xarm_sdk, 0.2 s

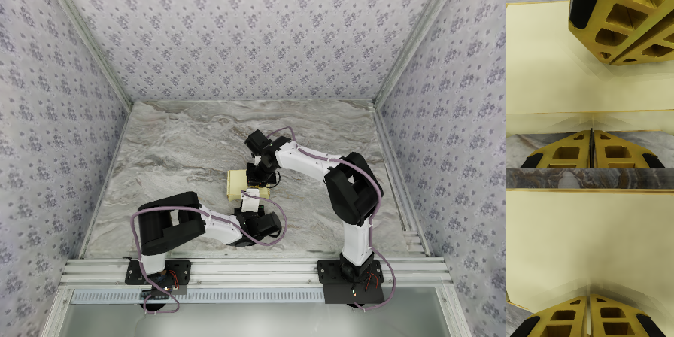R 287 1 53, -1 34 -94, 3 -94 -34, 0. L 238 14 13, 85 1 -52, -1 -100 -2, 0. Camera -113 -3 855, 50 1 -86, 0 -100 -1
right.set_servo_cartesian([287.3, 0.7, 53.2, -159.8, 0.1, 1.7])
right.set_gripper_position(0)
left.set_servo_cartesian([238.3, 14.3, 13.3, -177.8, -58.6, -2.2])
left.set_gripper_position(0)

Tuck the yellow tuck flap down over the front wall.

right.set_servo_cartesian([286.1, -1.1, 41.0, -160.8, 1.4, 1.7])
left.set_servo_cartesian([242.5, 14.2, 18.2, -178.7, -60.2, -0.3])
